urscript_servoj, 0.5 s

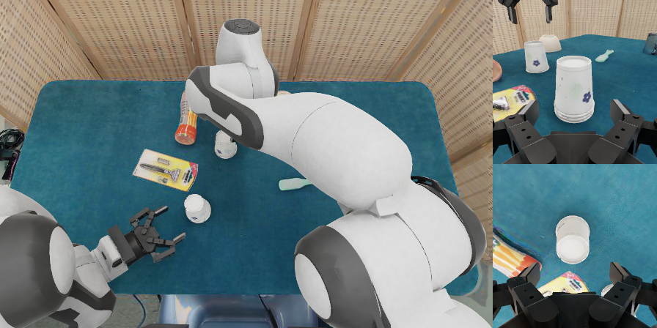R joints 10 39 15 -86 3 119 26, 627 47 139, -15 16 -97, -77 -64 2, 85. L joints -9 26 29 -161 -111 93 134, 371 180 62, 60 -75 -28, -78 -62 1, 84. Camera 220 -22 889, 37 0 -93, 2 -100 0
servoj([0.1740, 0.6877, 0.2620, -1.4940, 0.0483, 2.0817, 0.4598]) # right
rq_move(1) # right
servoj([-0.1539, 0.4582, 0.5000, -2.8120, -1.9331, 1.6232, 2.3412]) # left
rq_move(2) # left

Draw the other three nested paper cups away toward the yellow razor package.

servoj([0.1755, 0.6977, 0.2621, -1.4817, 0.0462, 2.0798, 0.4589]) # right
servoj([-0.1539, 0.4644, 0.4992, -2.8086, -1.9331, 1.6232, 2.3412]) # left
rq_move(1) # left
